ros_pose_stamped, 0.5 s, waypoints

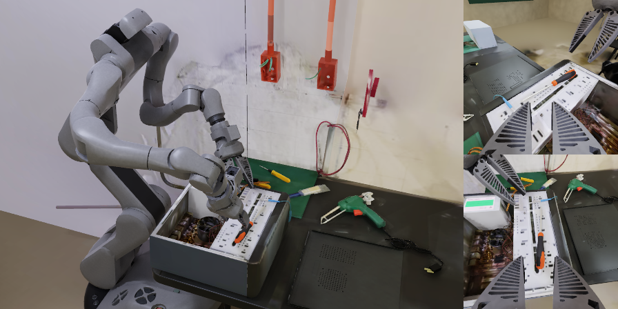R 506 -324 252, 7 48 -87, 99 -13 0, 58. L 464 -124 229, 58 -51 -63, -66 -75 0, 39. Camera 909 -1460 1325, -28 77 -56, 94 34 0
right_pose: {position: {x: 0.5064, y: -0.3236, z: 0.2524}, orientation: {x: -0.728, y: -0.638, z: -0.190, w: 0.165}}
right_gripper: {position: 0.0581}
left_pose: {position: {x: 0.4638, y: -0.1237, z: 0.2293}, orientation: {x: 0.846, y: -0.316, z: 0.401, w: 0.151}}
left_gripper: {position: 0.0388}

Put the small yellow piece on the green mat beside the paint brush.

right_gripper: {position: 0.0603}
left_pose: {position: {x: 0.4599, y: -0.1200, z: 0.2375}, orientation: {x: 0.842, y: -0.314, z: 0.411, w: 0.155}}
left_gripper: {position: 0.0404}
